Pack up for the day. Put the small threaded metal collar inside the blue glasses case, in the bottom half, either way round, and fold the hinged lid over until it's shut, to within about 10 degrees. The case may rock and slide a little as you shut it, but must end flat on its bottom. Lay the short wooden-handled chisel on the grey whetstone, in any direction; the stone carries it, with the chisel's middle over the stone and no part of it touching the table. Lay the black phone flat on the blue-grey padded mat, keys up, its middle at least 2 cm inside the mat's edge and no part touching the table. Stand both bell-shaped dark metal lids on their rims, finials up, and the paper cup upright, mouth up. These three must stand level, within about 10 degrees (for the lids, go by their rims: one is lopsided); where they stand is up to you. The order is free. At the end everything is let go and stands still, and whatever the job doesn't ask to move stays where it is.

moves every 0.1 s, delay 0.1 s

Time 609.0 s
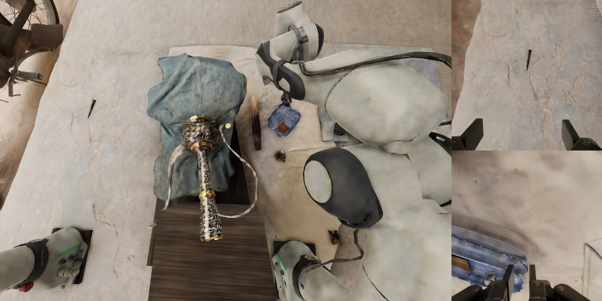C578 R573665339531589466542519589020e562564251 L321577273503588547600499496088e329530122

R501504501502502500500
R501502502502502500500
R501501502502502500500
R501501502502502500500
R501501502502502500500
R500501502502502500500
hold
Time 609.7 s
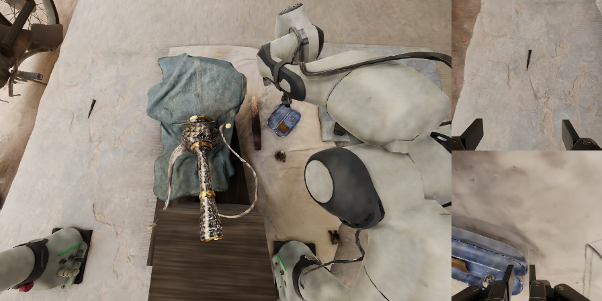C578 R574666339531589466543519589020e562564251 L321577273503588547600499496088e329530122

hold
hold
hold
hold
hold
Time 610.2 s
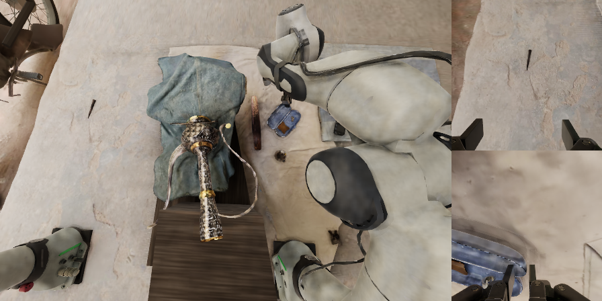C578 R573666339531589467544517588020e562564251 L321577273503588547600499496088e329530122

hold
hold
R500501500500500500480
R500501500500500500479
R500501500500500500481
hold
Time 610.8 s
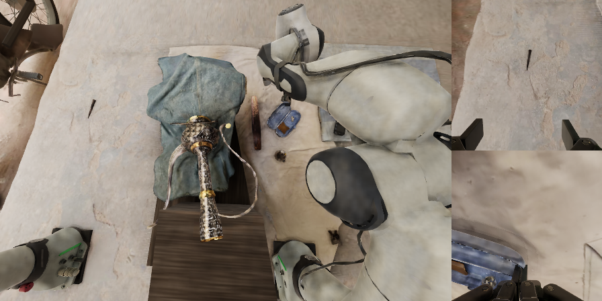C578 R573666339531589467544517588003e562563251 L321577273503588547600499496088e329530122

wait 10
R496496501505497506498
R491492501510495512498
R489490499514492517498
R487488493514490521498
R488487485513489523498
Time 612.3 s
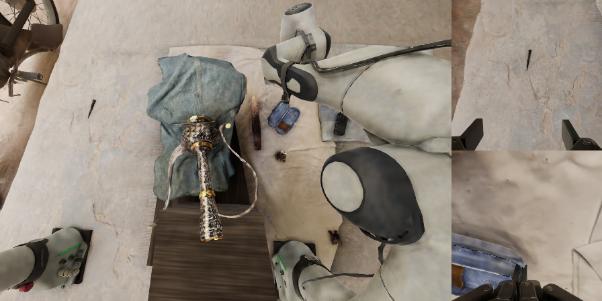C578 R572666343524595479539511592002e566555248 L321577273503588547600499496088e329530122

R488487481512489524498
R489488481511489524498
R490489482511489524498
R490490485511489524498
R491490487511489524498
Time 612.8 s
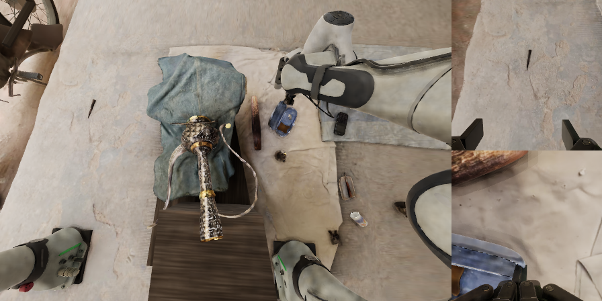C578 R568664340498600497524503597002e577539239 L321577273503588547600499496088e329530122

R491490489511489524498
R492491491511489524498
R493491493511489524498
R493492495511490525498
R493493497510490525498
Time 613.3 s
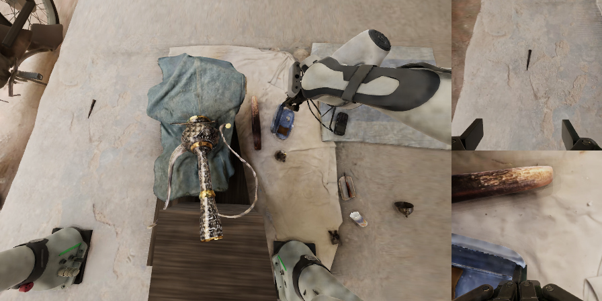C578 R565662336469595508512496599002e590535232 L321577273503588547600499496088e329530122

R493495500510490526498
R492498504510490527498
R491499505509490528498
R491499506508490529498
R491497509508491530498
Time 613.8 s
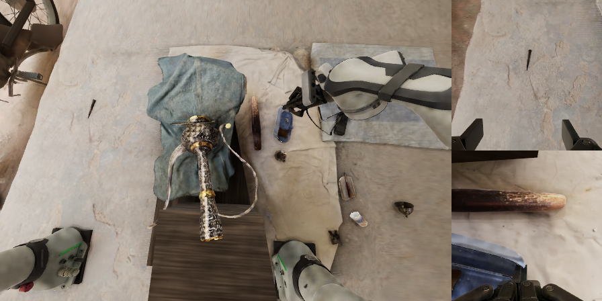C578 R563661332443582511501488599002e605539228 L321577273503588547600499496088e329530122

R492495513508491532498
R493495515508491532498
R494495516508492533498
R494496517507492533498
R495497516507493533498
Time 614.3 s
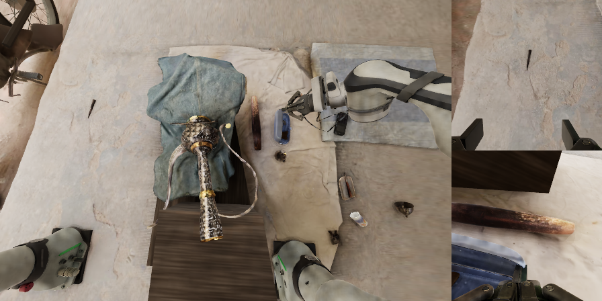C578 R560661329420560505493482598002e618554228 L321577273503588547600499496088e329530122

R496499516506493533498
R498501516506493533498
R499502515505494534498
R501502516504497526498
R501503518504500518498
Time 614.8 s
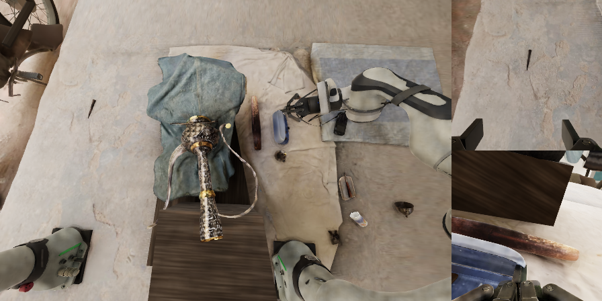C578 R558662328405530495488477596002e623575231 L321577273503588547600499496088e329530122

R501501517504501511498
R502496515504501506498
R503495512504501504498
R504495510503501504498
R504497508502501504498
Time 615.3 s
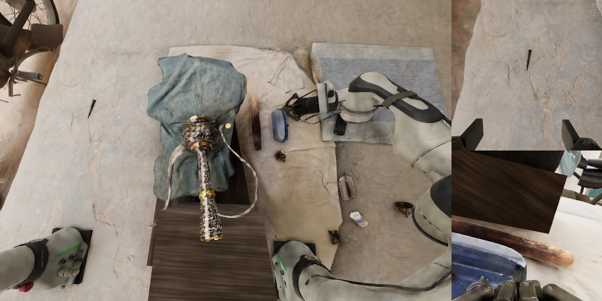C578 R557663331402521495489474596002e621586233 L321577273503588547600499496088e329530122

R505500505501501503498
R504503503
R502504501
R501504500
hold
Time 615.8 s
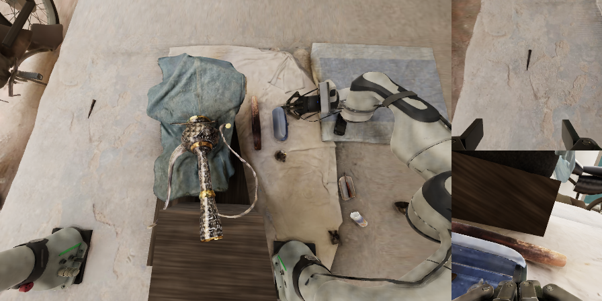C578 R559662333402517496491472596002e620588234 L321577273503588547600499496088e329530122

hold
hold
hold
hold
R500500499500500499524
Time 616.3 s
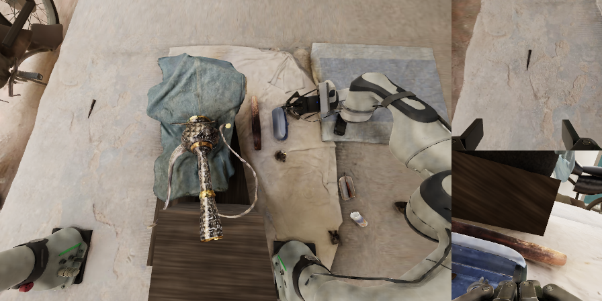C578 R558662333402517496492472596002e620588234 L321577273503588547600499496088e329530122

R500500499500500499524
R500500499500500499523
R500500499500500499511
R515497499
R530495500
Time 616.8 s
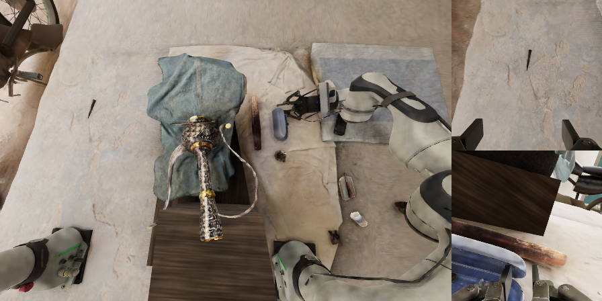C578 R559662333402517496491472596026e620588234 L321577273503588547600499496088e329530122

R537493500
R533493500
R524494500e498500502
R513500499499500492500e500481501
R506505499500500484500
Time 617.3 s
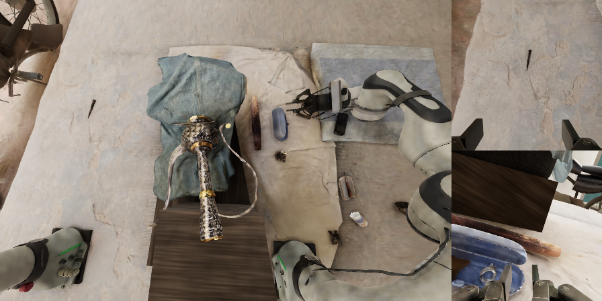C578 R569660333402519497491472596026e620587233 L321577273503588547600499496088e329530122

R495492494500499480500
R486477486500499480500
R481466476499498480500
R481461469498499481500
R482472466497500483500
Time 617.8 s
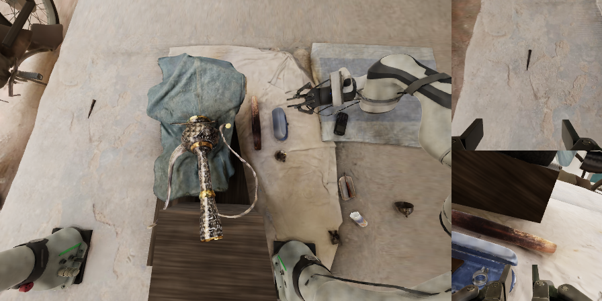C578 R567654335407537498486470594026e619572233 L321577273503588547600499496088e329530122

R482484467496501486500
R482495471496502489500
R483501476497502492500
R485502481497502494500
R487501485497502495500
